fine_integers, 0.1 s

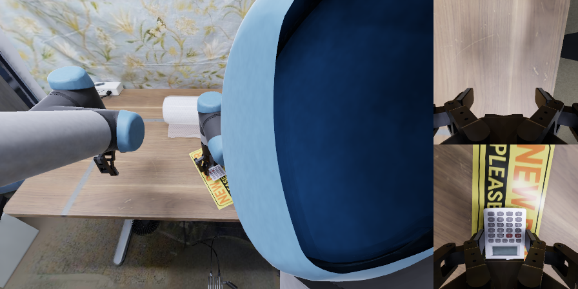R 476 32 26, 0 0 -100, -55 84 0, 53. L 433 330 119, 0 0 -100, -100 -5 0, 85. Camera 44 6 627, 67 2 -74, 2 -100 -2
47576,3160,2563,8972,-30069,-25,5255,43314,33033,11905,-22752,21662,92,8477

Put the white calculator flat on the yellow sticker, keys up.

47481,3139,2268,8968,-30070,-49,3001,43394,33034,11956,-22759,21664,75,8493
